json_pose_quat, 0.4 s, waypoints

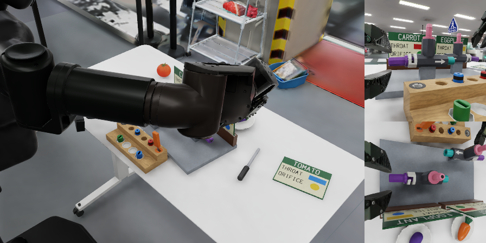R 508 -237 124, 6 48 -88, 99 -13 0, 36. L 426 108 78, 87 -48 -12, -13 1 -99, 35. Camera -183 -805 890, 53 56 -64, 73 -69 1
{"right": {"position": [0.508, -0.237, 0.124], "rotation": [0.165, -0.729, -0.638, -0.185], "gripper": 0.036}, "left": {"position": [0.426, 0.108, 0.078], "rotation": [0.323, -0.400, 0.634, -0.578], "gripper": 0.035}}

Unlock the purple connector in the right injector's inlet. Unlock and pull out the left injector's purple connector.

{"right": {"position": [0.502, -0.236, 0.112], "rotation": [0.176, -0.726, -0.635, -0.196]}, "left": {"rotation": [0.322, -0.400, 0.633, -0.579], "gripper": 0.036}}
